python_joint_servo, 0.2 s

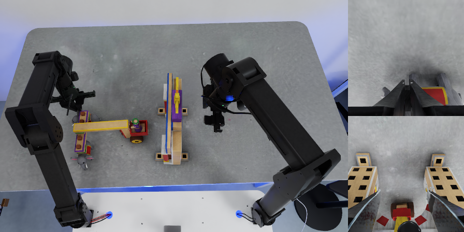R joints 28 101 104 -84 -12 120, 301 -111 197, 1 26 -97, -100 3 0, 52. L joints 11 132 116 -86 1 1, 391 367 51, -24 -4 -97, 15 -99 1, 6. Camera 5 -8 847, 41 0 -91, -1 -100 0
right.servo_j([0.492, 1.768, 1.818, -1.462, -0.207, 2.087])
right.gripper.move(0.052)
left.servo_j([0.197, 2.310, 2.028, -1.508, 0.009, 0.014])
left.gripper.move(0.006)

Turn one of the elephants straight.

right.gripper.move(0.051)
left.servo_j([0.176, 2.327, 2.058, -1.518, -0.020, 0.124])
left.gripper.move(0.000)
